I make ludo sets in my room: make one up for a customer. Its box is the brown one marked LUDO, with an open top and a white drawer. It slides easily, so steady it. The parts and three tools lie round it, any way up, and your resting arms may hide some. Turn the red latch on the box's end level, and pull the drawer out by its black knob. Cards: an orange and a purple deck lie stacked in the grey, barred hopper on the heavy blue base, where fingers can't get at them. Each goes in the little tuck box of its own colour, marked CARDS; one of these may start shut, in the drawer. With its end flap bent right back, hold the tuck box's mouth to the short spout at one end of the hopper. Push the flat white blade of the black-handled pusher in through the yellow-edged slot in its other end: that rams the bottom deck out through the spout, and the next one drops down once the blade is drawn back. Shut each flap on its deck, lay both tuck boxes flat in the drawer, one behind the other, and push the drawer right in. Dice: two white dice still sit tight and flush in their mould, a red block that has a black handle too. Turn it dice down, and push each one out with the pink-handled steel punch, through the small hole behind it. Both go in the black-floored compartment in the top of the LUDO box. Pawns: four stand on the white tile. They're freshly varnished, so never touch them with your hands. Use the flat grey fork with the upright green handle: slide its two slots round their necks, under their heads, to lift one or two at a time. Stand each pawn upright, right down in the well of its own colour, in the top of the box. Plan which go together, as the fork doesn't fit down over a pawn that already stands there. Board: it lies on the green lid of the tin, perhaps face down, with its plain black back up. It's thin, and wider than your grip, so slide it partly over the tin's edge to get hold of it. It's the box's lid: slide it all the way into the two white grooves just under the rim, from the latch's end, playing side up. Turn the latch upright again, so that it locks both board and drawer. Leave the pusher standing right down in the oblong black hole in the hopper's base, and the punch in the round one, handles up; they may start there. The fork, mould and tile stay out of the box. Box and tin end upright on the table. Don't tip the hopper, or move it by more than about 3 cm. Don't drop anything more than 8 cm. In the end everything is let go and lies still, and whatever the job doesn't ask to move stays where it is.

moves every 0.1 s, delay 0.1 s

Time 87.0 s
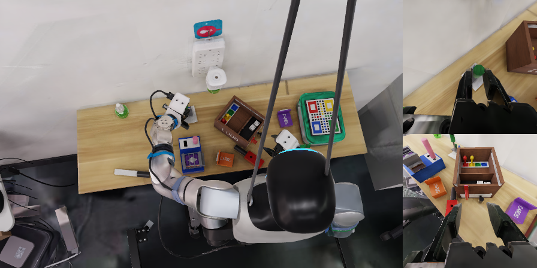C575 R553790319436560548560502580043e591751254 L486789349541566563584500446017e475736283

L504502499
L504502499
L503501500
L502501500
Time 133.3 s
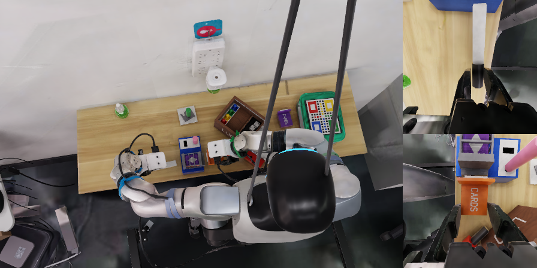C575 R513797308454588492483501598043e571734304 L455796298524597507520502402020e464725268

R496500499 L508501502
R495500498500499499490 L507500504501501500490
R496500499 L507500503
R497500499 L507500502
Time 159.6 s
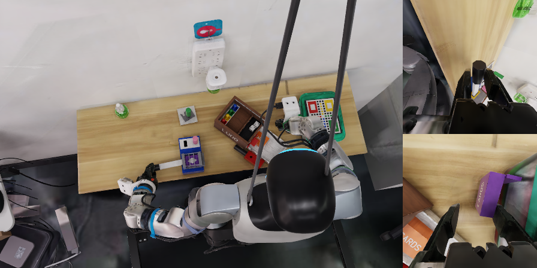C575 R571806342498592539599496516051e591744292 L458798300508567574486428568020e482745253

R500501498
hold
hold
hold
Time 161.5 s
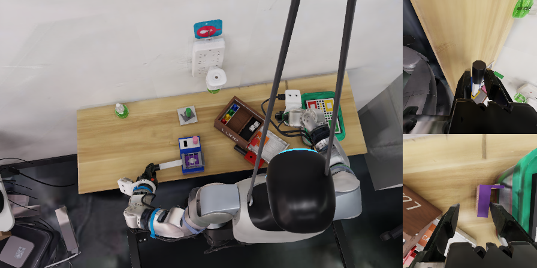C575 R570800346500593537600500501051e589743294 L458798300508567574486428568020e482745253

R491494502501501500500
R490495502
R488495503501501501500
R488495503
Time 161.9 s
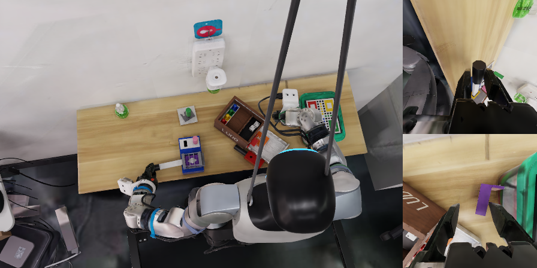C575 R568799346500593537600500499051e587743295 L458798300508567574486428568020e482745253

R491496502
R495497502
R496497503
R496497503
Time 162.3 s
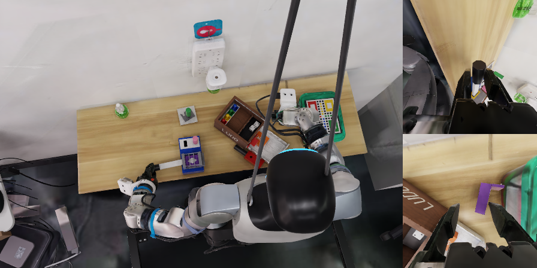C575 R566799346501593537600500499051e586743295 L458798300508567574486428568020e482745253

R496497502
R496497502
R496497502
R498499502
hold
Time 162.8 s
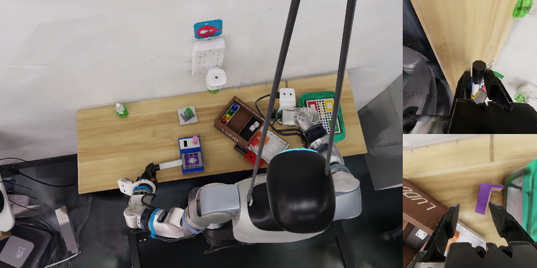C575 R565798347500593538600501499051e586743295 L458798300508567574486428568020e482745253

hold
hold
hold
R500500499500501499478
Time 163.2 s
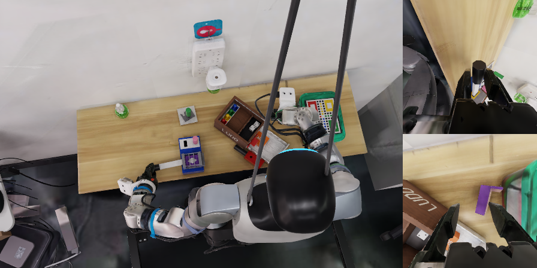C575 R565798347500593538600500499051e586743295 L458798300508567574486428568020e482745253

R500500499500501500478
R500500500500501500488
hold
hold
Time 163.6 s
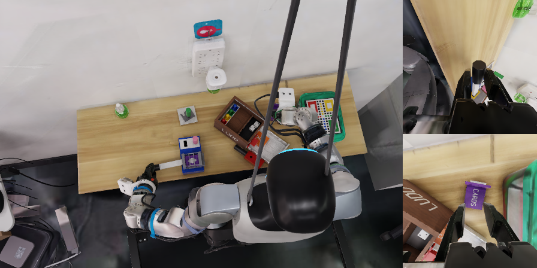C575 R565798347500593538600500498029e585743295 L458798300508567574486428568020e482745253

hold
hold
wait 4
R501501499500501502528
R501502499501502503528
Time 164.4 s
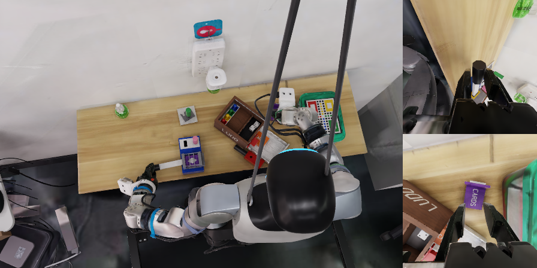C575 R565798347500593538600501498035e586743295 L458798300508567574486428568020e482745253

R500503499501502505516
R499503499502502506500
R500503499502502506500
R499502499502502505500
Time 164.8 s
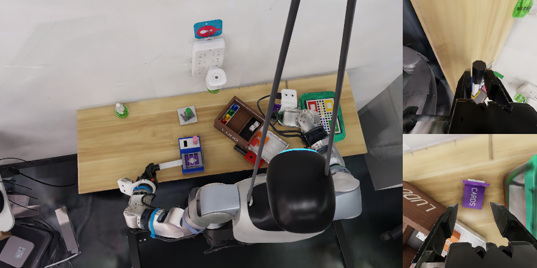C575 R565800346496592539600506495056e587744293 L458798300508567574486428568020e482745253

R499502500502502505500
R499502500502503505500
R500503500502503505500
R500503500502503506500
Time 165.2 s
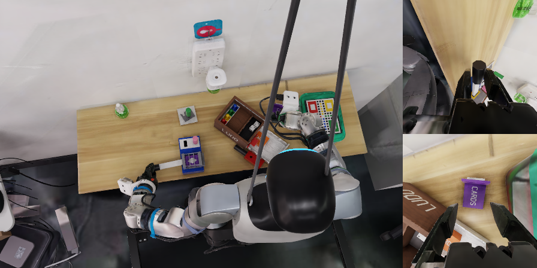C575 R565801346493591541599512491056e588745291 L458798300508567574486428568020e482745253

R500504500501502505500
R500505501501502504500
R500509503
R500511504
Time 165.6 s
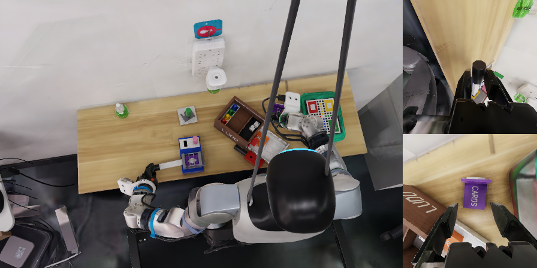C575 R565802346488590542598518488056e588745291 L458798300508567574486428568020e482745253

R499509503
R500507502
R501506501500499497500
R502505500500499496500
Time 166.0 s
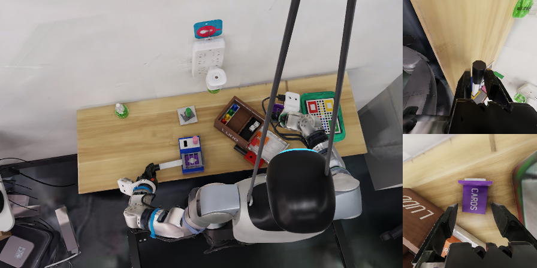C575 R565805347489590542598518488056e587745292 L458798300508567574486428568020e482745253

R502503499500499496500
R503502499500499495500
R502502499501499495500
R502502500501499495500
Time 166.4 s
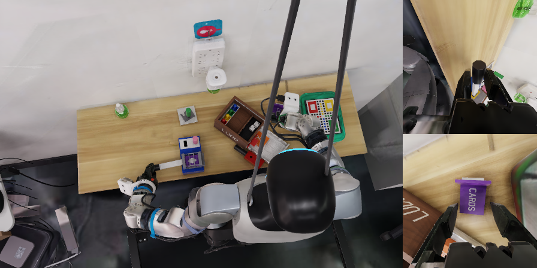C575 R566806347493591542598514488056e586745292 L458798300508567574486428568020e482745253

R502501500501499495500
R502502499500499495500
R503501499501499495500
R502501499501499495500
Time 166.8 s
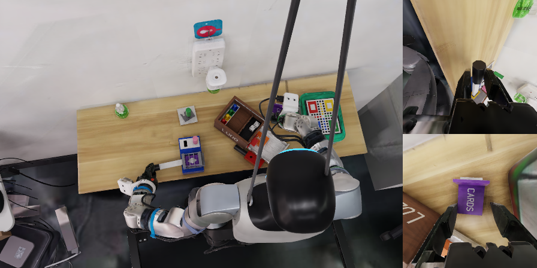C575 R567806347496591542599509488056e586745292 L458798300508567574486428568020e482745253

R502501499501498496500
R502502499501498496500
R502502499501497496500
R502502499501498495500
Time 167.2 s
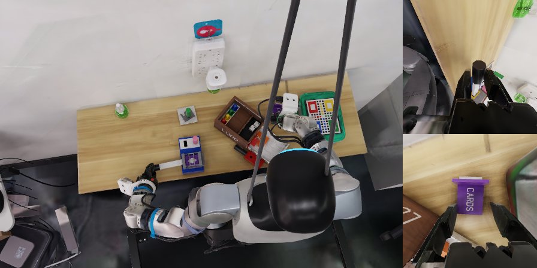C575 R567806347499590543599506489057e585745292 L458798300508567574486428568020e482745253

R502502498501498495500
R502501499500498496500
hold
hold
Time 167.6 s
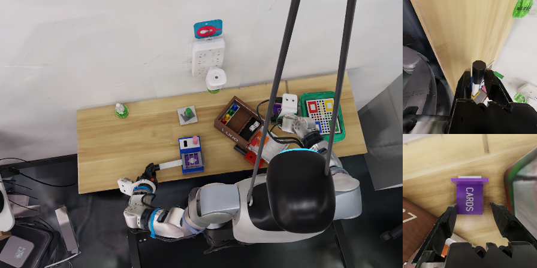C575 R568807347502590544600502490057e585745292 L458798300508567574486428568020e482745253

hold
hold
R500501499500499499460
R499501500500500500460
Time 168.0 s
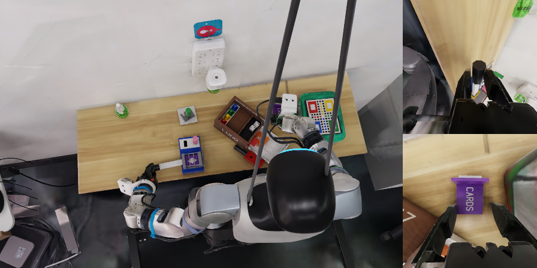C575 R568807347503590543600501491050e585745292 L458798300508567574486428568020e482745253

R499501500500500500460
R499501500500500500460
R501488500500500500460
R502475500
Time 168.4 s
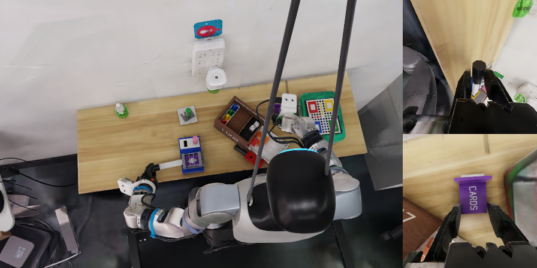C575 R568806347504590544600500492043e586745292 L458798300508567574486428568020e482745253

R499458498500495501490
R496450495500491502490
R483445483500478502490
R473443474500467503490
